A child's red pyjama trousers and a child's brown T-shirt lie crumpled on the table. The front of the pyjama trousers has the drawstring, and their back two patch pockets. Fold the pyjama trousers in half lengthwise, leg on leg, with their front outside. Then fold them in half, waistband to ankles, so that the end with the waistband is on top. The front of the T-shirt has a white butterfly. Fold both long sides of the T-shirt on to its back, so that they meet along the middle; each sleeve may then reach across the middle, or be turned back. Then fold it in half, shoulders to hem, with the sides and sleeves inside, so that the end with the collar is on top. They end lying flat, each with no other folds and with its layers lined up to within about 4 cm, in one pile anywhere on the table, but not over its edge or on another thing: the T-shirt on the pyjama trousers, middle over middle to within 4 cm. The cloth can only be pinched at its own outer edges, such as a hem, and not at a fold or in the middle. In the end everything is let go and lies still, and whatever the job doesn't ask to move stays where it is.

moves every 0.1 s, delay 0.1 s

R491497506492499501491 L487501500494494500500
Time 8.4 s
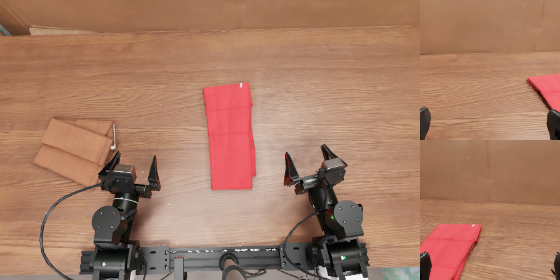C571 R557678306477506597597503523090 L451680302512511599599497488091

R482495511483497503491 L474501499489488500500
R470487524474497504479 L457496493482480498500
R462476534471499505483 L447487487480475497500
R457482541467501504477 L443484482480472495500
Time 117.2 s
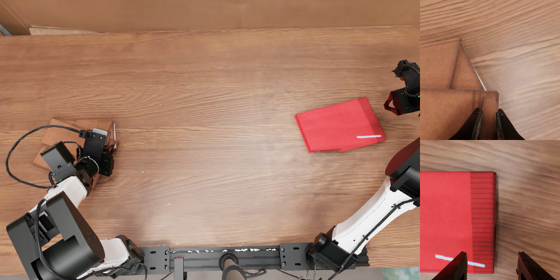C571 R630698346492597524596501527036 L422716320522568570596499470012

L496502499498497500488
L496502499498497500488
L496502499498497500490
L497502499498497500490
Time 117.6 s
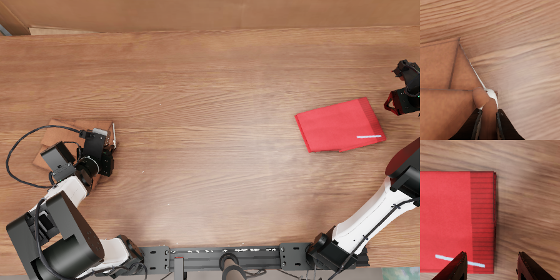C571 R630698346492597524596501527036 L421716320521568570596499471012

L497501499
L498501500
hold
hold
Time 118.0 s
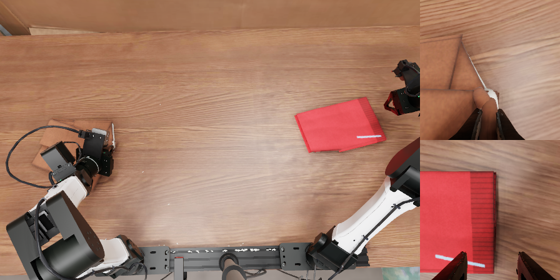C571 R630698346492597524596501527036 L421716320520569569596499473012

hold
hold
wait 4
L499491500
L498483500
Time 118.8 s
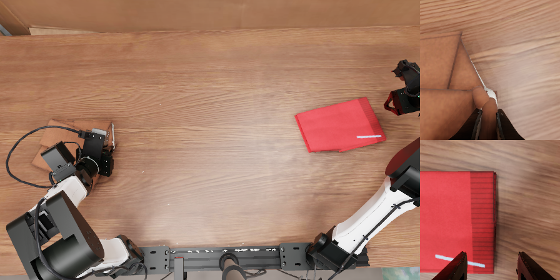C571 R630698346492597524596501527036 L421717319521570568596497473012

L494469502503500502490
L489456505506500504490
L489461508507501504490
L489473508507501504490
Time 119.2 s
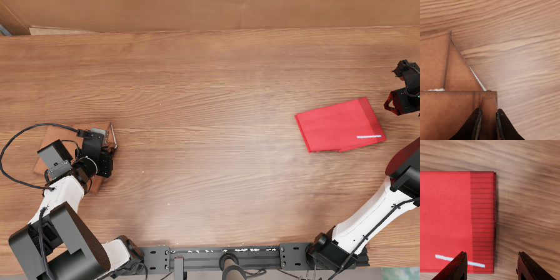C571 R630698346492597524596501527036 L422710318522572566596495473012

L492484506506501503490
L495487504505501503490
L495487504505501503490
L495487504505501503490
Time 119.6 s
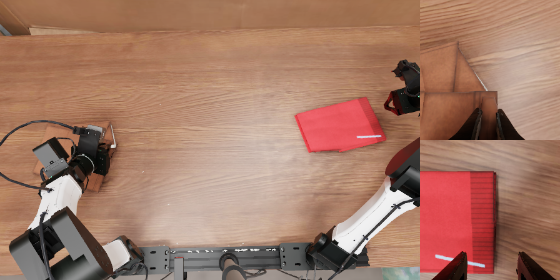C571 R630698346492597524596501527036 L421709318521571567596496473012

L495488504505501502490
L497491504503501501490
L499495502
L500497501
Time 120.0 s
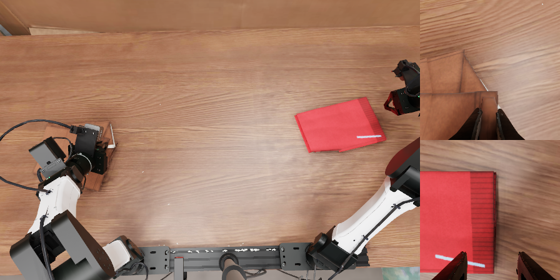C571 R630698346492597524596501527036 L420706319521569569596499472012

hold
hold
hold
hold
L499486498500500501490
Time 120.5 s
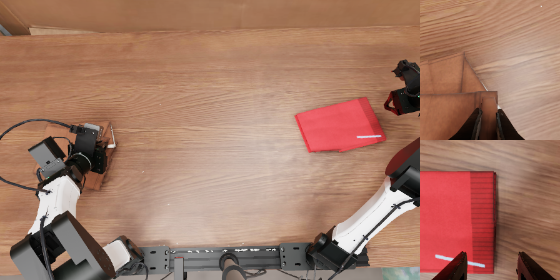C571 R630698346492597524596501527036 L420706319521569569596498472012

L498472496
L494450496503499503490
L490437497506499503490
L488432496509498502490
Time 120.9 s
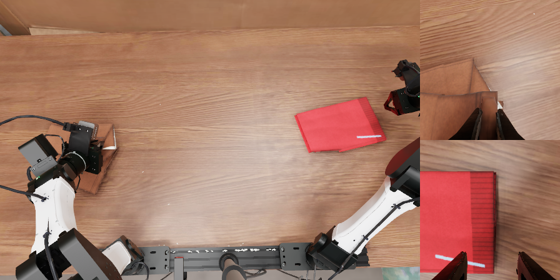C571 R630698346492597524596501527036 L419693316520570569596498474012

L487432496510498501490
L487433495511497499490
L486432496512497498490
L485432495512496497490
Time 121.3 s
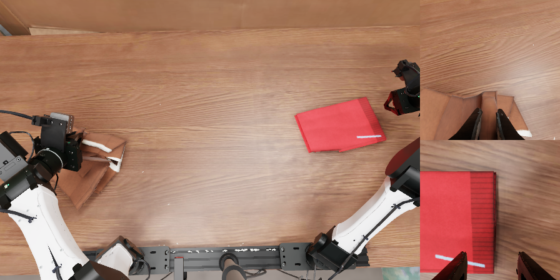C571 R630698346492597524596501527036 L413669314516562577598501479012

L485432494512496496490
L485433493511495495490
L485433493511495494490
L483434494510494492490
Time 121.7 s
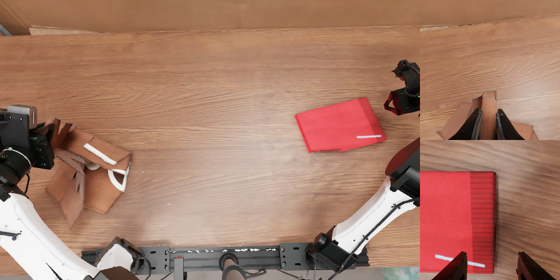C571 R630698346492597524596501527036 L407645310511552584599502486012

L480437494509494490490
L477440494509494490490
L476440494509493490490
L474441492510493491490
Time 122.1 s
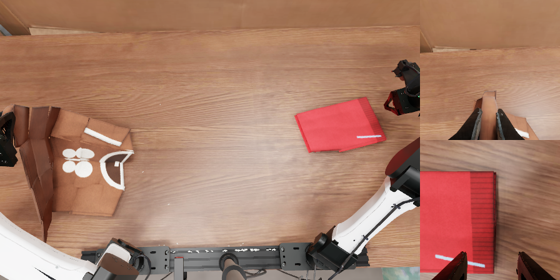C571 R630698346492597524596501527036 L400622306505543590600498495012

L472442491512492491490
L469444489513492491490
L468445488514491490490
L466447487515491490490
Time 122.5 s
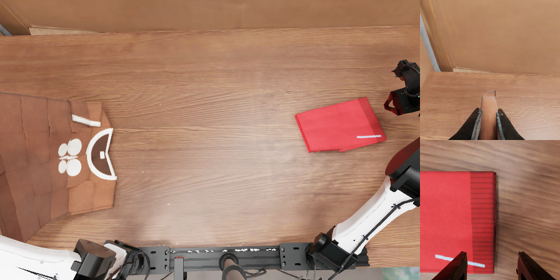C571 R630698346492597524596501527036 L390600301495530595600497507012

L464448486515491489490
L461450485516491488490
L457452483517491488490
L470474490511495486490
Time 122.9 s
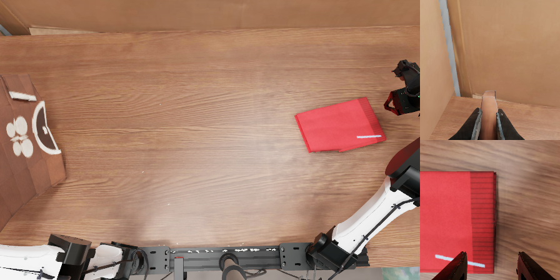C571 R630698346492597524596501527036 L378579294482511598598499518012

L482495497506498483490
L488505502502500487490
L488506502501500491490
L488507502501500493490
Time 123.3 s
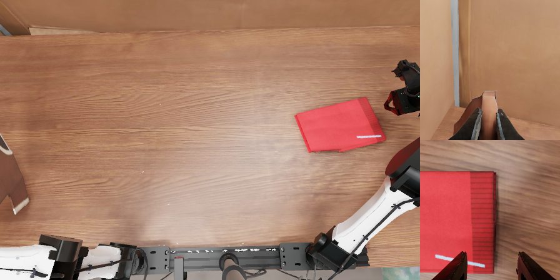C571 R630698346492597524596501527036 L377576293482508598598489518012

L488508502500500494490
L489508501500499495490
L491507501500499497490
L495504500
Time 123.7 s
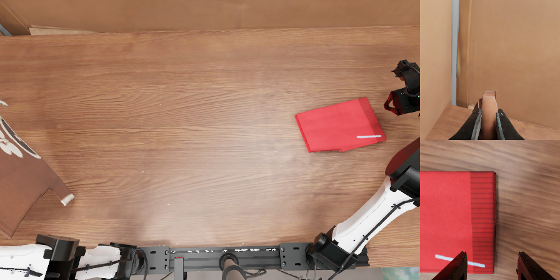C571 R630698346492597524596501527036 L375578293483508598597484518012

L498501500
hold
hold
hold
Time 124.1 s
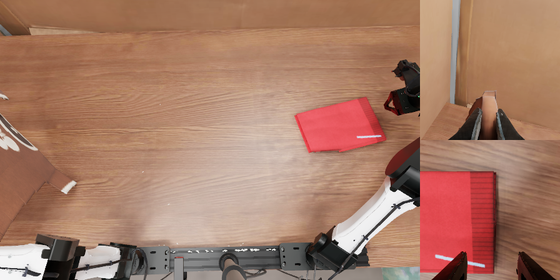C571 R630698346492597524596501527036 L374578293483508598597484518012

hold
hold
hold
hold
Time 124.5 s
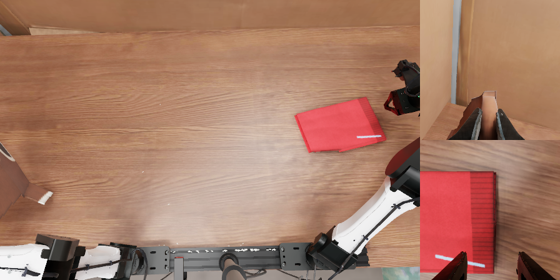C571 R630698346492597524596501527036 L373578293482509598597484519012

L502499500
L502499500
L502499500
L503498500
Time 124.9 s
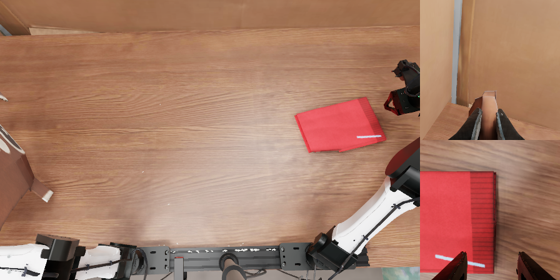C571 R630698346492597524596501527036 L373579293482509598597484519012

L502498500
hold
hold
hold
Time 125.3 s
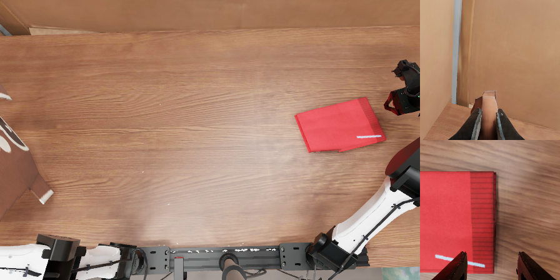C571 R630698346492597524596501527036 L374578293482508598597484519012

hold
hold
hold
hold
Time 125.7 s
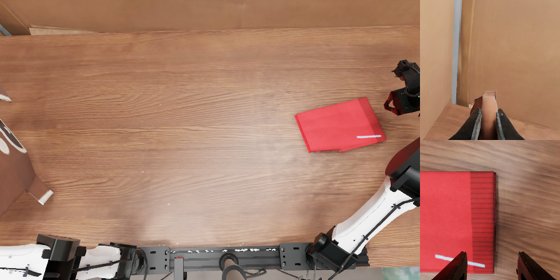C571 R630698346492597524596501527036 L374578293482508598597484519012

hold
hold
hold
hold
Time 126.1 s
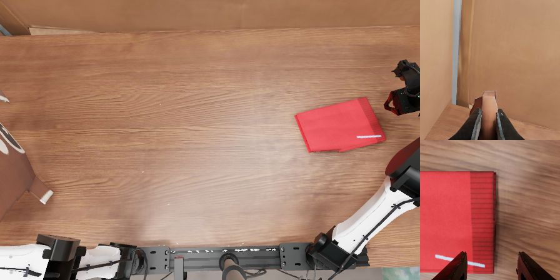C571 R630698346492597524596501527036 L374578293482508598597485519012

hold
hold
hold
hold
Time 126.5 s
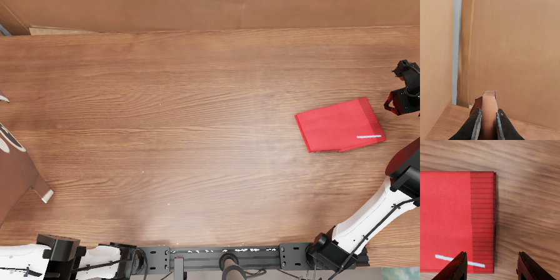C571 R630698346492597524596501527036 L374578293482508598597485519012

hold
hold
hold
hold
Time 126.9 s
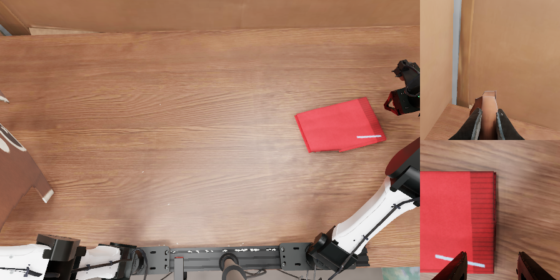C571 R630698346492597524596501527036 L374578293482508598597485519012

hold
hold
hold
hold
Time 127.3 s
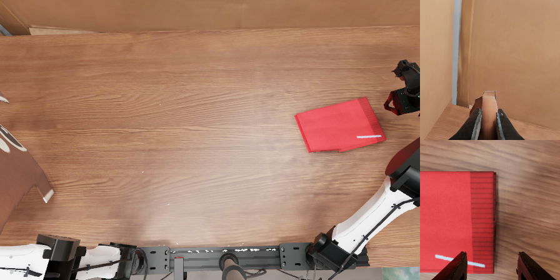C571 R630698346492597524596501527036 L374578293482508598597485519012

hold
hold
hold
hold
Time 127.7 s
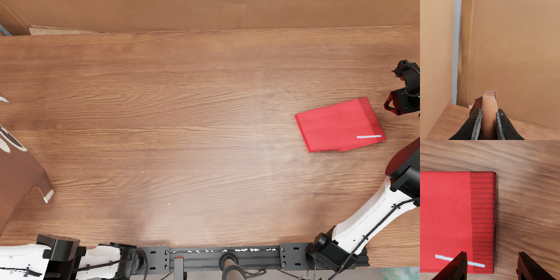C571 R630698346492597524596501527036 L374578293482508598597485519012

hold
hold
hold
L509512502495501499490
L518523505491502498490
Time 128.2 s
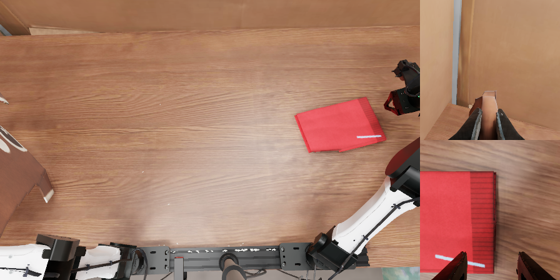C571 R630698346492597524596501527036 L375580293482511598596480520012

L529533509487503503490
L538539514486505508490
L548543514486505510490
L555542512488505510490
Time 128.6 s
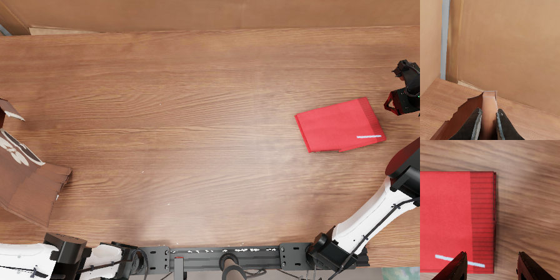C571 R630698346492597524596501527036 L385593298488525596596477518012

L556541512490504508490
L553542512493503507490
L550544513494502504490
L549545513495500501490
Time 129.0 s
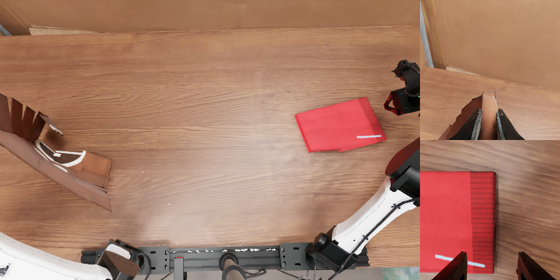C571 R630698346492597524596501527036 L406606303495532595599487510012

L548545513496499500490
L547545512496497499490
L544546512496495498490
L541546513497494498490
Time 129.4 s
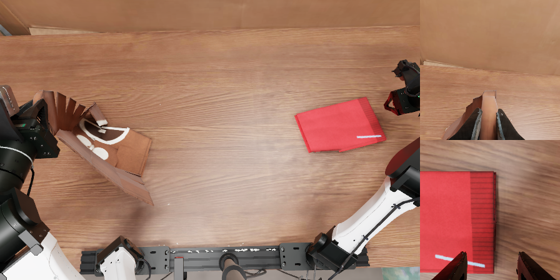C571 R630698346492597524596501527036 L428619309503534594599490500012

L537547513496492498490
L535547514496491499490
L534546515497490500490
L533545514497490501490
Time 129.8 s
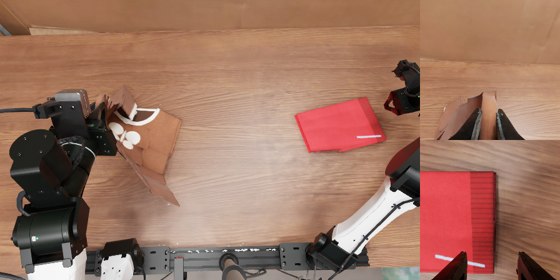C571 R630698346492597524596501527036 L449633314510536593599490494012

L533545514497491501490
L534544515497492501490
L536545516497493501490
L538549517496494502490
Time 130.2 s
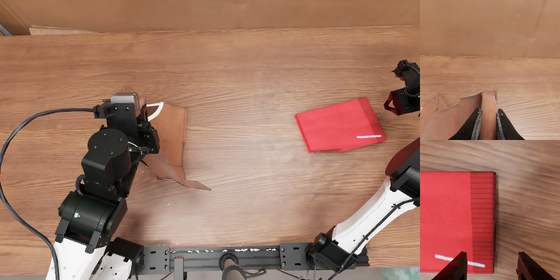C571 R630698346492597524596501527036 L466644319511538592599490492012

L539549516496495502490
L540548514497497503490
L540549513497498503490
L540552511495499504490
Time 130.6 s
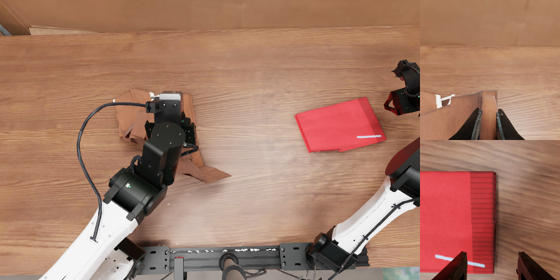C571 R630698346492597524596501527036 L483658326512541590599491490012

L538556510494500505490
L537557510494501505490
L536559509494502506490
L536560508493503506490
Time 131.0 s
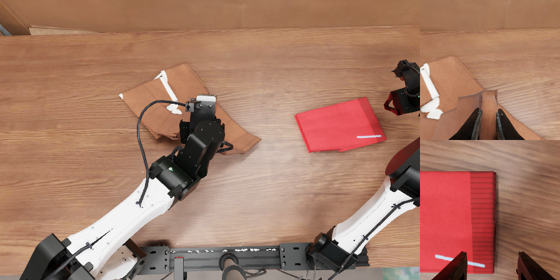C571 R630698346492597524596501527036 L499676331514548587599495487012

L536557508493503506490
L537550510494504504490
L539542512494505502490
L539541511493506501490
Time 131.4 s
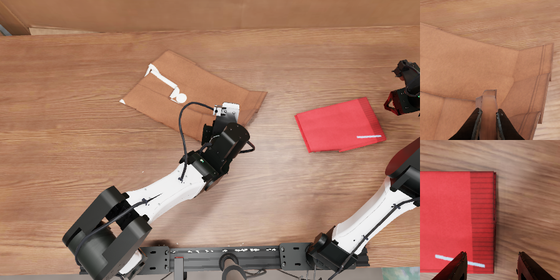C571 R630698346492597524596501527036 L510697334514558581598502482012

L539540510491506500490
L539539508489507500490
L537536507486507500490
L536535505483507501490
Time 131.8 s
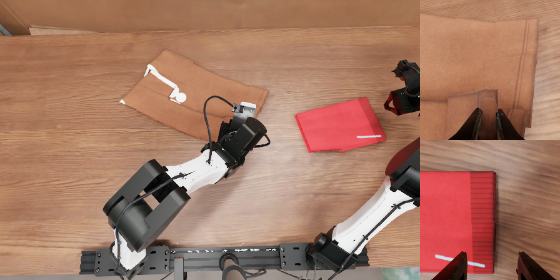C571 R630698346492597524596501527036 L522711338517568571597503475012

L536530505481506502490
L536525506480505503490
L526514504488503500490
L517506502495502497490
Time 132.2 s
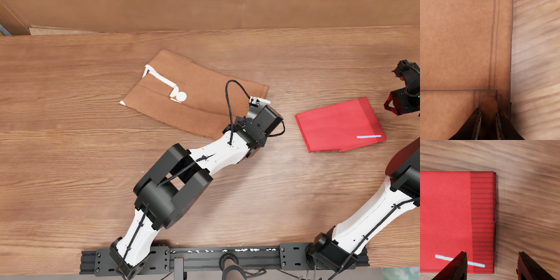C571 R630698346492597524596501527036 L532719340516582555595502469012

L506504498
L503504498
L502505498
L501505498
